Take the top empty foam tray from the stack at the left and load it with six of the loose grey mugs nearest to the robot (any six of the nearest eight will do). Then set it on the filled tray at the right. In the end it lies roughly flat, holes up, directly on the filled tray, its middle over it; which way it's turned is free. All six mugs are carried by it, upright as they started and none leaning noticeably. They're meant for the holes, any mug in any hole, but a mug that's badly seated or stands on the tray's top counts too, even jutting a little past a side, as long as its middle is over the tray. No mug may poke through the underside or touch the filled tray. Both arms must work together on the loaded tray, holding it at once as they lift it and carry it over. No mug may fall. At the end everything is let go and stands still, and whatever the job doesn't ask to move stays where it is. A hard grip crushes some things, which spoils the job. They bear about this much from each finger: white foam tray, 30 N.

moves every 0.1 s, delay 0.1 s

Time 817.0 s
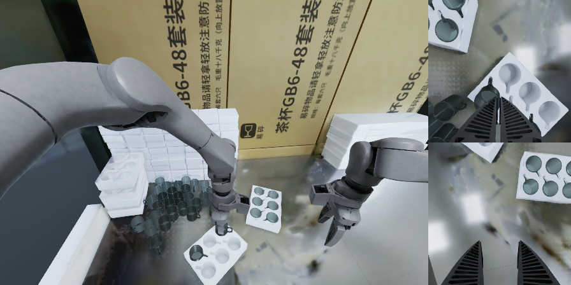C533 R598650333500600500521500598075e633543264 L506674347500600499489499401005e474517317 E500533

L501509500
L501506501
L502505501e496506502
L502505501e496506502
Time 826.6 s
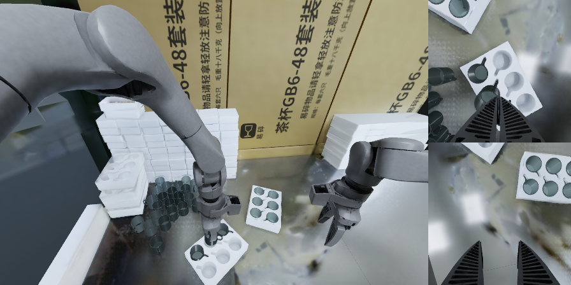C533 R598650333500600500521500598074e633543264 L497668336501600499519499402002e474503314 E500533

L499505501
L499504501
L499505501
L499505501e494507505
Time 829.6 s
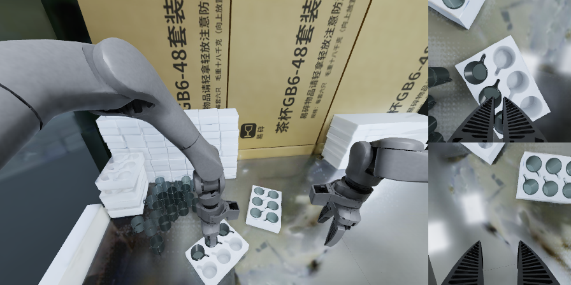C533 R598650333500600500521500598074e633543264 L497675336501600500518499402026e471511317 E500533

L500496499500500500527
L501498500500499500510
hold
hold
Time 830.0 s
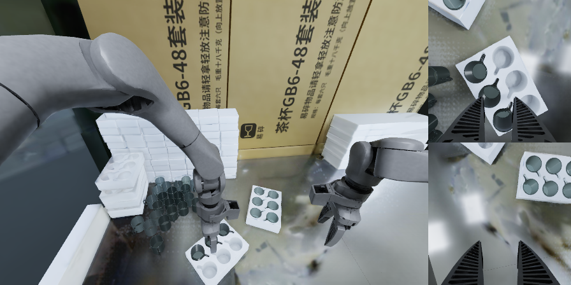C533 R598650333500600500521500598074e633543264 L497674336501600499519499402061e471509317 E500533

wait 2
L508500506501497498500e498502501
L528501522504489493500e490510505
L544502543507478487500e479521510
L540503561507467485500e471530512
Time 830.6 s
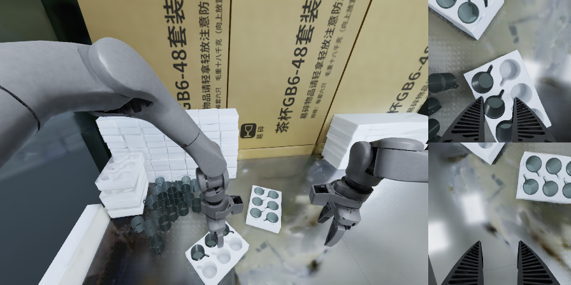C533 R598650333500600500521500598074e633543264 L506673343508600505530502405061e468512318 E500533

L520504573507459486500e465537511
L490507574505455490500e463539508
L462513562502457494500e464537505
L451516545500464497500e470531502
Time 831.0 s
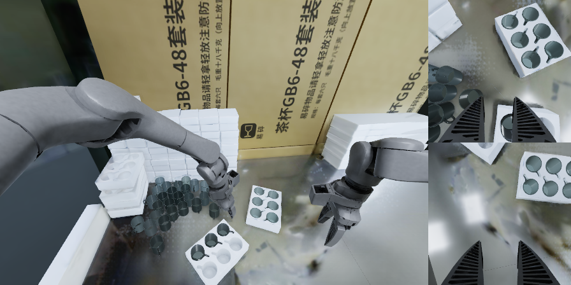C533 R598650333500600500521500598074e633543264 L512673371517596522577501436061e456524322 E500533

L461514524499477499500e481521500
L481508508499490500500e492510500
L495504501
hold
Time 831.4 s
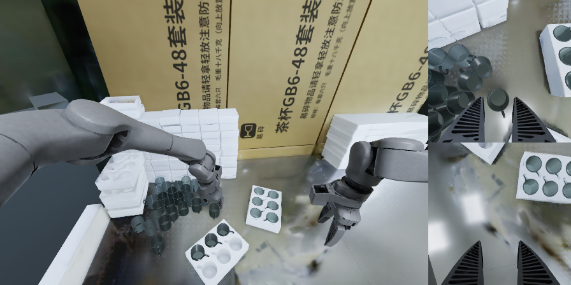C533 R598650333500600500521500598074e633543264 L501677381512596526591500460061e449531322 E500533

hold
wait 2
L501505502
L501509504
L502512502
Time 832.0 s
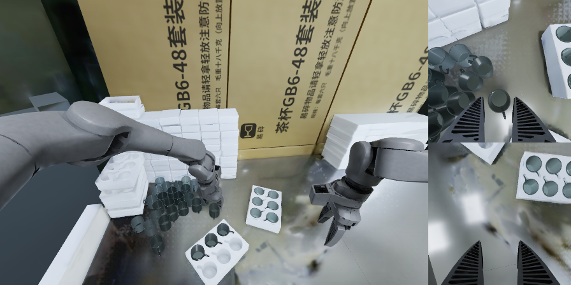C533 R598650333500600500521500598074e633543264 L500678382512596526592499461061e449532322 E500533

L501514499
L500513497
L500511498
L501508500
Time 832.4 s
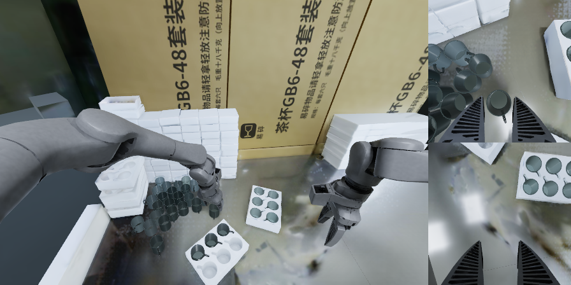C533 R598650333500600500521500598074e633543264 L501682382512596526592499460061e452536322 E500533

L501507500
L501504500500501500495
L501502500500501500495
L500501500500501500492
